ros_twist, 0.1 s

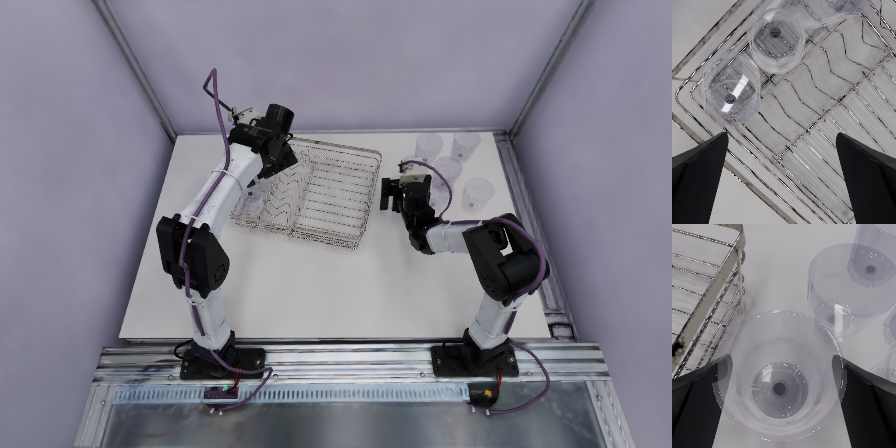R 454 -156 89, 95 9 -30, 9 -100 -1, 82. L 435 200 207, 56 31 -77, 53 -85 4, 85. Camera -163 16 948, 51 1 -86, -1 -100 -2

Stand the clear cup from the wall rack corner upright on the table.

right_twist: {linear: {x: 0.000, y: 0.000, z: 0.000}, angular: {x: -0.01, y: 0.00, z: -0.02}}
right_gripper: {position: 0.062}
left_twist: {linear: {x: -0.001, y: 0.020, z: -0.071}, angular: {x: -0.01, y: 0.05, z: -0.01}}
left_gripper: {position: 0.085}
